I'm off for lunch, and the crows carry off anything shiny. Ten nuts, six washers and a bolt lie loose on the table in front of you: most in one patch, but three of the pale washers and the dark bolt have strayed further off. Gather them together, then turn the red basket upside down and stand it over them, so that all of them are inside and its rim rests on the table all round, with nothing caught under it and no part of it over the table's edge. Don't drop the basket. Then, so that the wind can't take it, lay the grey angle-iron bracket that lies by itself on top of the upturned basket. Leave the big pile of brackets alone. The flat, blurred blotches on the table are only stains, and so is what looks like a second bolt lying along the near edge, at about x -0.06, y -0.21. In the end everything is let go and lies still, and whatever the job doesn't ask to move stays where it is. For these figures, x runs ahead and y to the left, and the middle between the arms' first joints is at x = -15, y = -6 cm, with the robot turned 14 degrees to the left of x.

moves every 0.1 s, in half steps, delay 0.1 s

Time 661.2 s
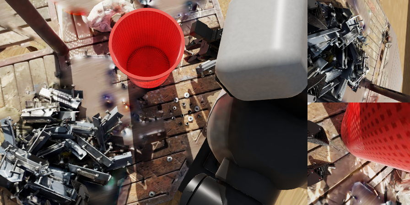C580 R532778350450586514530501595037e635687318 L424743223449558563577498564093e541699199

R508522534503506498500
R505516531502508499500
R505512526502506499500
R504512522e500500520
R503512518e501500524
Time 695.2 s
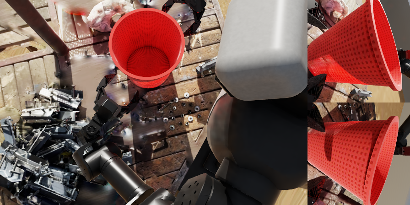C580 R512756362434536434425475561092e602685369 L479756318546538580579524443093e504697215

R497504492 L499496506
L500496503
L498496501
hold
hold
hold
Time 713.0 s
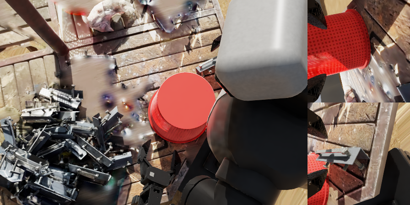C580 R561779344446580472547501412067e650673321 L510760262519549585410474536093e556683176

R496526488
R496522488e486516495
R498518487e488514494
R498516487
R496512488
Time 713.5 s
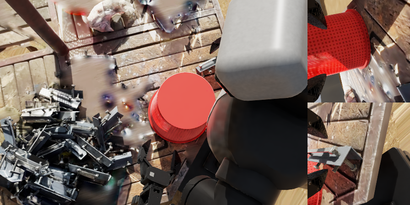C580 R561784344446580472547501412067e648676322 L510760262519549585410474536093e556683176

R495512486
R495514486
R498514487
R498508487497498500460
R497502485497498500460
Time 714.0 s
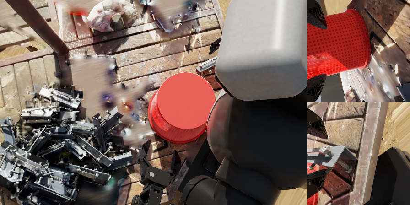C580 R560787344447580472547500412059e647677322 L510760262519549585410474536093e556683176

R498500487498498501460
R498502487498498501460
R499502488498498501471
R500502487497498500473
R499502488497500500473
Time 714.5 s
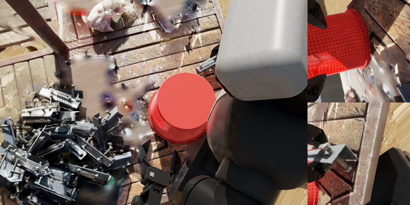C580 R560787344446579471548501412028e647677322 L510760262519549585410474536093e556683176

R499502488497500500473
R500502487
R500502487
R499502488
R499502488
R500502487
R500502487
R500502487
R499502488
R499502488
R499486488
R499470488
R480444500500498500490
R460428520504500499490
R440432527507498502490
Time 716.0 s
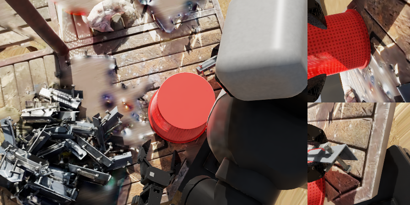C580 R557778344449581471548499412027e648676322 L510760262519549585410474536093e556683176

R438450524506496501490
R435458526507496500490
R448468514504496502490
R435454503503490500490
R418438506505486496490
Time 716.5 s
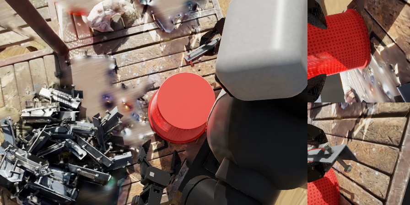C580 R546769350453584473550500414027e643680327 L510760262519549585410474536093e556683176

R390410499506482501490
R399408485503480500490
R410404469500476500490
R418402463499476498490
R424400451497474500490
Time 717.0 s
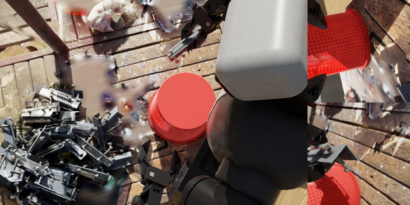C580 R525747347462586467564498423027e629687343 L510760262519549585410474536093e556683176

R431400444496474501490
R444400437494474502490e413494594
R448400434494472502490e406484599
R462406429496470501490
R467412422492472503490
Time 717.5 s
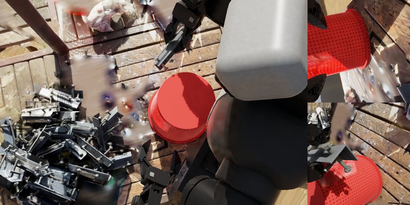C580 R512723332472584454578493438027e608687363 L510760262519549585410474536093e556683176

R490440423495470504490
R505464429499470506490e458478534
R514480438498476501490
R522488442500476503490
R528496434499472506490
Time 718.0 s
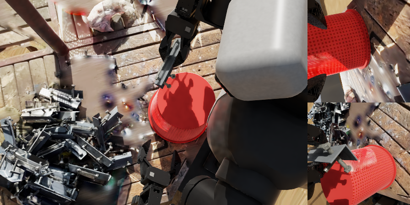C580 R513713315481582446590493457027e596683373 L510760262519549585410474536093e556683176

R531500430499472506490e492488513
R529504431496472505490e489486516
R533504433496470505490
R531506437496474505490
R519504459498484504490
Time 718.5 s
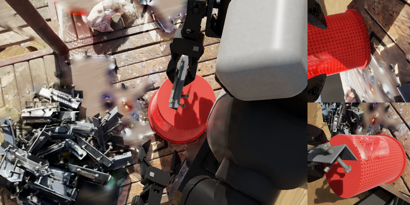C580 R520715299491580441598497480027e594682374 L510760262519549585410474536093e556683176

R514506465498488504490
R513508463498486504490e491498502
R517508463497486502490e491498502
R514508472500488503490
R510506480498492501490
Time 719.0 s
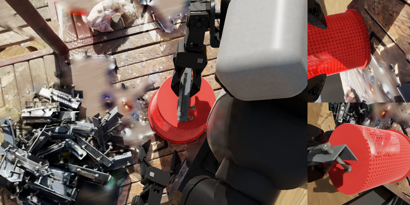C580 R523716292495579440599499490027e593682374 L510760262519549585410474536093e556683176

R505508486
R503512490
R506516491
R507516490
R507510492
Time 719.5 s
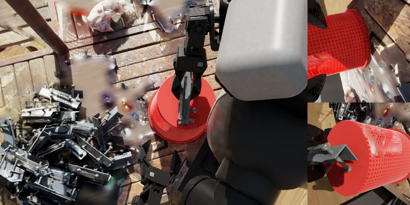C580 R523719291495579439600500491027e594683374 L510760262519549585410474536093e556683176

R505508494
R504512495
R505508494
R505504494
R505500494
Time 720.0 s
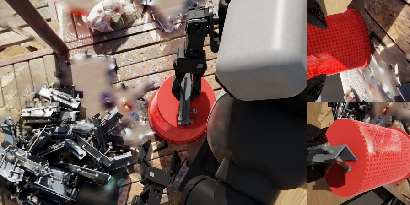C580 R524721291495579439600500491027e595683373 L510760262519549585410474536093e556683176

R504500495
R504500495
R504500495
R504500495
R504500495
R504500495
R504500495
R502500496
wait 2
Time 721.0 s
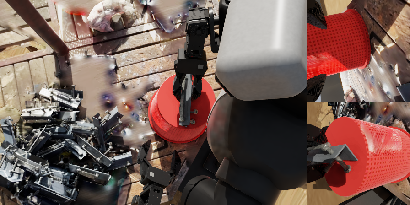C580 R524721290495579439600499492027e595683373 L510760262519549585410474536093e556683176

hold
R500500500500498500514
R500500500500498500506
hold
hold
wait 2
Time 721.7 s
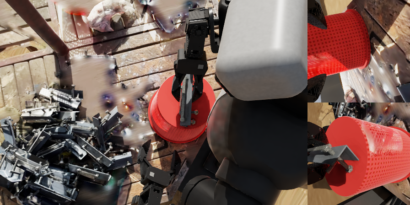C580 R524721290496579439600499493033e595683373 L510760262519549585410474536093e556683176

R498500501500500500522
R500500500500500500522
R500500500500500500517
R500500500500500500507
hold
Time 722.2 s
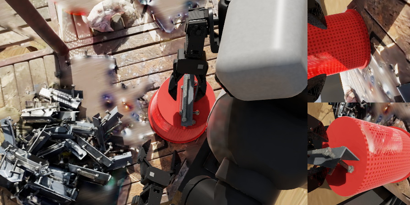C580 R524721290496579439600499493054e595683373 L510760262519549585410474536093e556683176

hold
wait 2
R501486504
R499474508
R493448525
R487428540
